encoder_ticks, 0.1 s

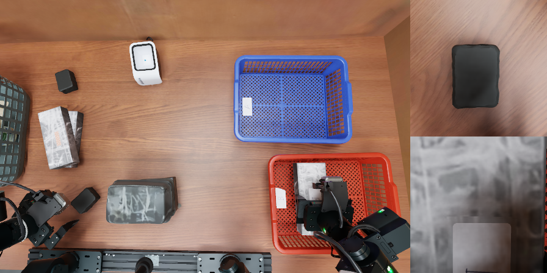R joints -55 85 58 -51 -16 -54, 212 -468 108, 37 -3 -93, 1 -100 4, 77. L joints 7 59 41 -63 10 46, 171 234 107, 18 -17 -97, -68 -73 1, 96. Camera 305 -196 699, 13 4 -99, 1 -100 -4
1418,3014,2713,1467,1866,1437,77,2130,2716,2511,1328,2166,2575,96

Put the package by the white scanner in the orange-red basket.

1399,3060,2644,1548,1839,1404,36,2130,2716,2511,1328,2166,2575,97
